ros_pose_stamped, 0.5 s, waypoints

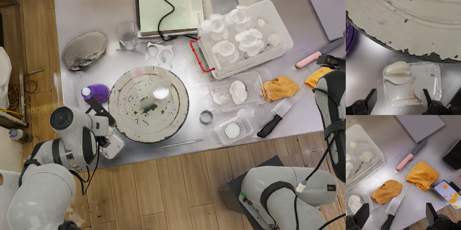R 234 -624 351, 24 -24 -94, -71 -71 0, 89. L 466 139 66, 0 -10 -99, -96 -28 3, 76. Camera 143 -4 1302, 20 -11 -97, -47 -88 0
right_pose: {position: {x: 0.2339, y: -0.6240, z: 0.3506}, orientation: {x: 0.910, y: -0.376, z: 0.158, w: 0.067}}
right_gripper: {position: 0.0891}
left_pose: {position: {x: 0.4665, y: 0.1390, z: 0.0664}, orientation: {x: 0.798, y: -0.601, z: 0.032, w: 0.040}}
left_gripper: {position: 0.0763}

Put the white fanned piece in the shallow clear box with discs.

right_pose: {position: {x: 0.2340, y: -0.6240, z: 0.3507}, orientation: {x: 0.910, y: -0.377, z: 0.158, w: 0.067}}
right_gripper: {position: 0.0896}
left_pose: {position: {x: 0.4802, y: 0.1292, z: 0.0484}, orientation: {x: 0.796, y: -0.603, z: 0.029, w: 0.031}}
left_gripper: {position: 0.0761}
